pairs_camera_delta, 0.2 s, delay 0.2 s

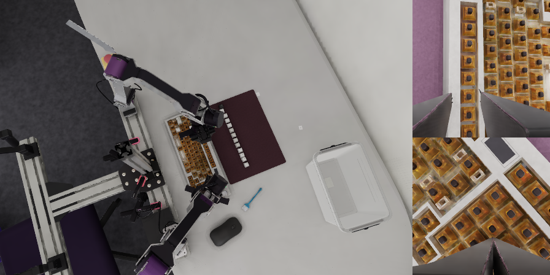R 10 209 1150, 8 -1 100, 95 30 -7, 0. L -7 9 1156, 17 52 84, -93 37 -4, 24. Camera 1201, 0 -24 -97

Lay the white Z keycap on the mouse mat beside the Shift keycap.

L: position x=-93 y=-42 z=+26 rotation rx=+0.9 ry=+2.1 rz=-0.4
